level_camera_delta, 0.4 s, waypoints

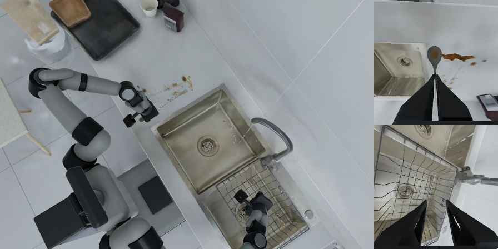R 296 1309 32, 15 83 53, 56 -51 65, 43. L -162 1304 403, 16 98 12, -57 -1 82, 4. Camera 1567, 0 97 26, 100 0 0

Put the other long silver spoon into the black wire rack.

R421474580513467493525 L571481411499543498496
